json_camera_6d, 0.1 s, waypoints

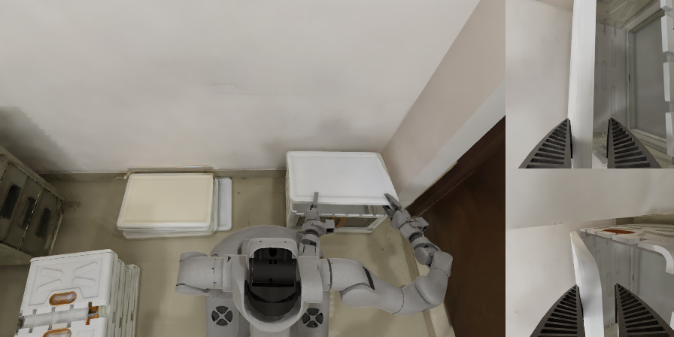R 659 157 1472, -18 -58 79, -4 81 59, 47. L 314 152 1480, 24 -57 78, 4 81 58, 51. Camera 1725, -2 -51 -86
{"right": {"position": [0.659, 0.157, 1.472], "rotation": [0.984, -0.072, 0.166, -0.039, 0.809, 0.587], "gripper": 0.047}, "left": {"position": [0.314, 0.152, 1.480], "rotation": [0.970, 0.106, -0.218, 0.042, 0.812, 0.582], "gripper": 0.051}}

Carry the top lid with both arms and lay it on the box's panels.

{"right": {"position": [0.659, 0.168, 1.477], "rotation": [0.985, -0.071, 0.157, -0.034, 0.814, 0.580], "gripper": 0.009}, "left": {"position": [0.315, 0.162, 1.485], "rotation": [0.965, 0.115, -0.234, 0.041, 0.819, 0.573], "gripper": 0.013}}
